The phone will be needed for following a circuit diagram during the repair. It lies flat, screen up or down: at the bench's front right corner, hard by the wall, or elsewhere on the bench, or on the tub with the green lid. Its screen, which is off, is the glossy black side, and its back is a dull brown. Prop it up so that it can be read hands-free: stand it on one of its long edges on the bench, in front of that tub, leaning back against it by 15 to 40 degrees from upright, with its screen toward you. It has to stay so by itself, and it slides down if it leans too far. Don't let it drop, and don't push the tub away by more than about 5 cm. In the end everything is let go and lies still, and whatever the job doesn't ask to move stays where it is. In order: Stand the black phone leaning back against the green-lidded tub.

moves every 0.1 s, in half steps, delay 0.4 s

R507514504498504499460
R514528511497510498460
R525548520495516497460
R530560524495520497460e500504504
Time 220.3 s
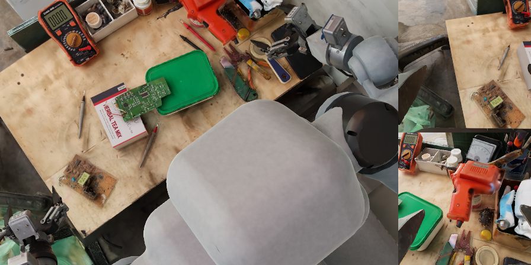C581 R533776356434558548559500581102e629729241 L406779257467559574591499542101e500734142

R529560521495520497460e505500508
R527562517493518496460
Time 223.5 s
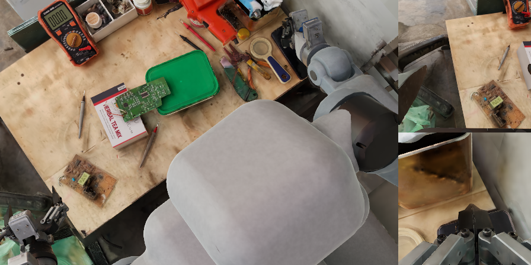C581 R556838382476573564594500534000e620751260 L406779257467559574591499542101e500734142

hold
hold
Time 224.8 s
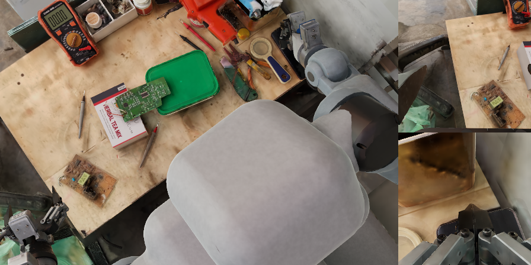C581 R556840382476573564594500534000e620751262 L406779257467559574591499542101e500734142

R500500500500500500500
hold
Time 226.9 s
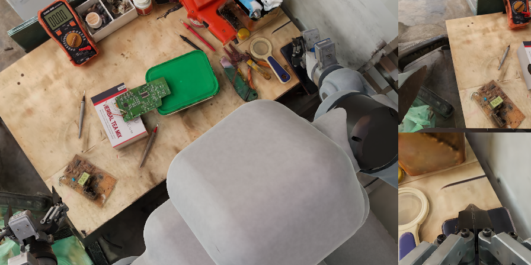C581 R563833368476572565594500534000e627739250 L406779257467559574591499542101e500734142

hold
R500496504
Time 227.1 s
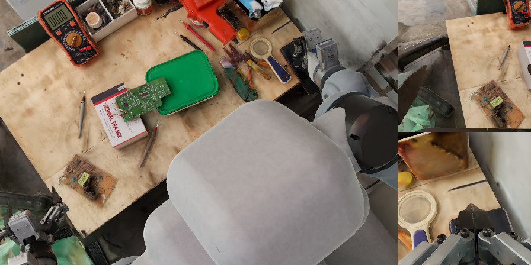C581 R562829366476572565594500534000e627737247 L406779257467559574591499542101e500734142

hold
hold
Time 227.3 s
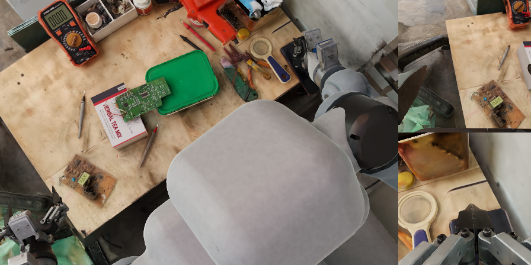C581 R562829367476572565594500534000e627737247 L406779257467559574591499542101e500734142

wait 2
R502498497504496498540
R503498492508492495540
R509498478514482490536
R513500468517476485517
R518504460519474481505
R515502460521472482500
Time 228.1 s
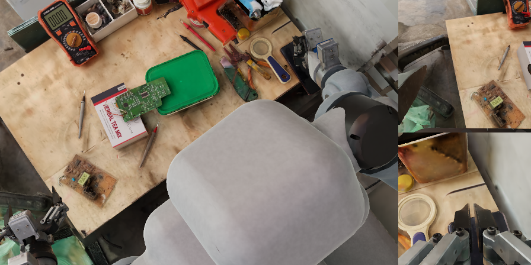C581 R563828367476571567594498535016e628736247 L406779257467559574591499542101e500734142

R519504458519472481500
R521504459519472481500
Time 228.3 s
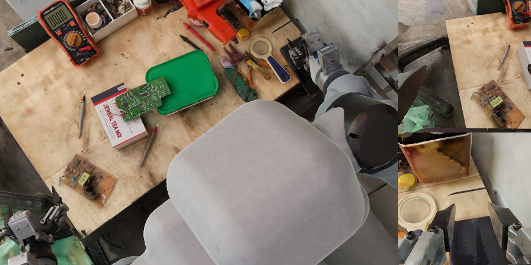C581 R563826365474567570591492541040e630733247 L406779257467559574591499542101e500734142

R520502461522474480500
R522502462522476480500
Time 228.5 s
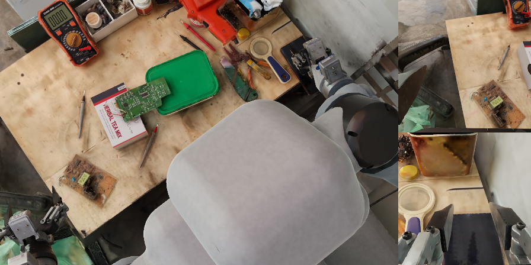C581 R565825362471561573584480550042e633727246 L406779257467559574591499542101e500734142

R521504459523478482500
R523502460524480480500
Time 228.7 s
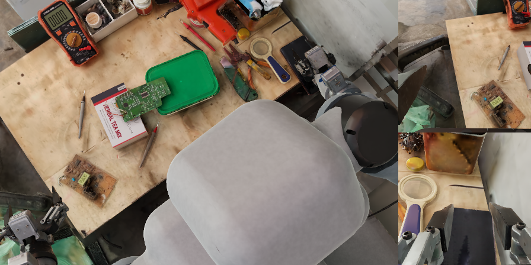C581 R566825359468559574579473555042e634724246 L406779257467559574591499542101e500734142

R524504458524482480500
R521502459526480481500
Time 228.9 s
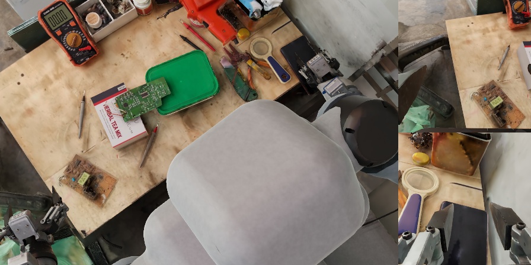C581 R567824356465554577572463559042e635721246 L406779257467559574591499542101e500734142

R523504460526482481500
R524504461524484480500
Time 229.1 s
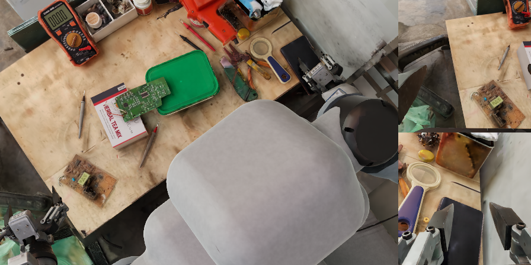C581 R569823352462549579564452560042e636720245 L406779257467559574591499542101e500734142

R523502460524486480500
R523500460527486479500
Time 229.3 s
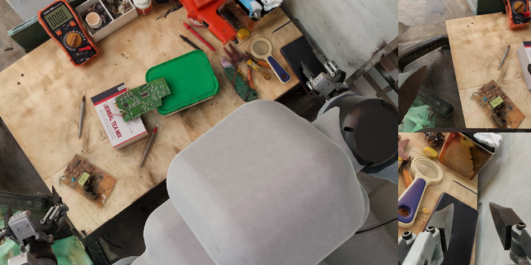C581 R570822349460543581556442559042e636719243 L406779257467559574591499542101e500734142

R524502458529488480500e481514474
R522502462529490480500e480518478
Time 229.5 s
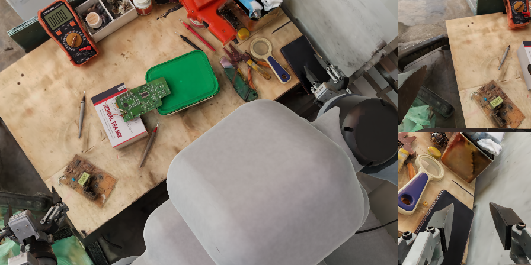C581 R572822346457537582548432556042e635719242 L406779257467559574591499542101e500734142

R522504464529490480500
R522504464530490479500
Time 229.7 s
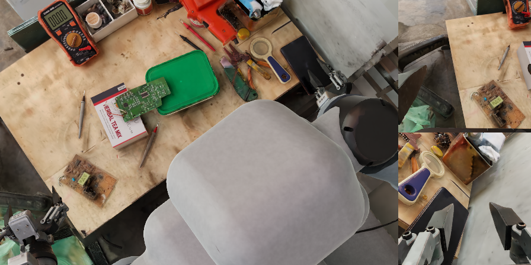C581 R574821342455532583540423551042e634719240 L406779257467559574591499542101e500734142

R525520464528492478500
R525534464528494478500
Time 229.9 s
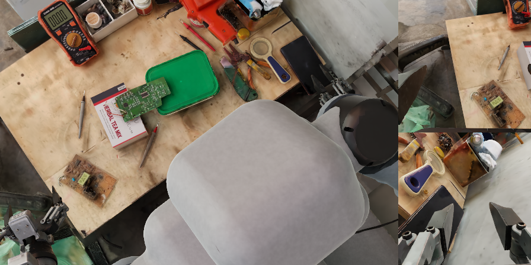C581 R576820338453524585530414541042e632721238 L406779257467559574591499542101e500734142

R526546467530496479500
R526554467529496480500
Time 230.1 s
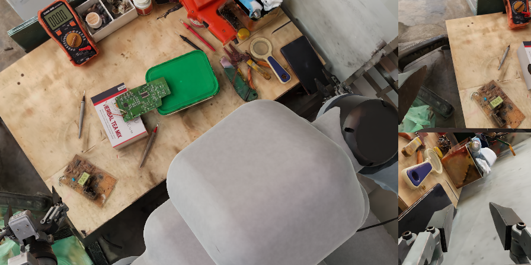C581 R578819336451519585524409534042e631723237 L406779257467559574591499542101e500734142

R522562472523498482500
R519562477518498486500
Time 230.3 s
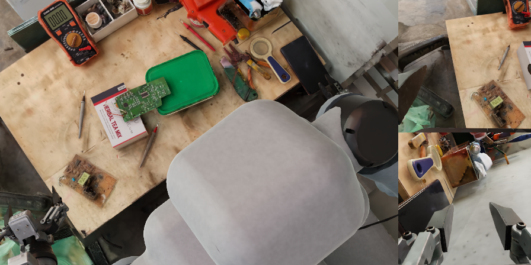C581 R580821332450513586516404524042e629726237 L406779257467559574591499542101e500734142

R510546485510500492500
R507542493
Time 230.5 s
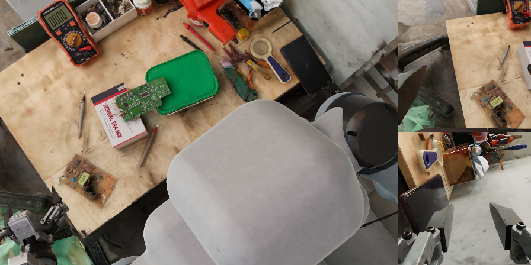C581 R583825329449504586507401509042e625734239 L406779257467559574591499542101e500734142

R503536495
R500534496
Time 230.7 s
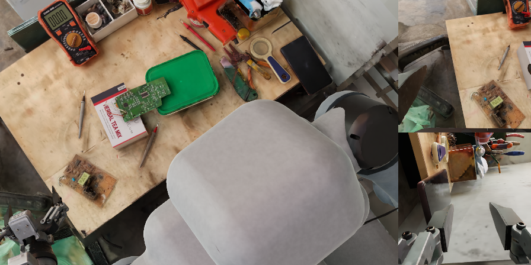C581 R585829327449501586503400503042e622739241 L406779257467559574591499542101e500734142

R500528496499498497500
R499524494
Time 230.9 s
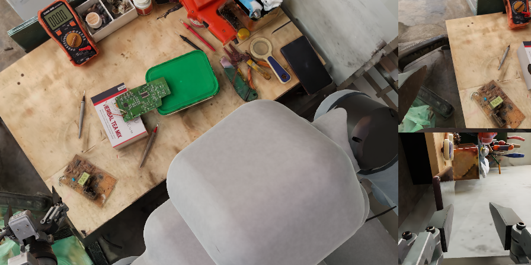C581 R586834327449499586501400500042e619745244 L406779257467559574591499542101e500734142

R500518496
R499516497
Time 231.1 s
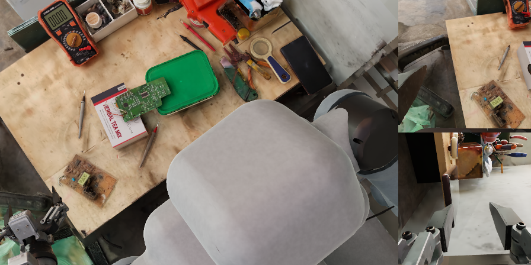C581 R586836327449500586501400500042e618747245 L406779257467559574591499542101e500734142

R498518496
R498518496
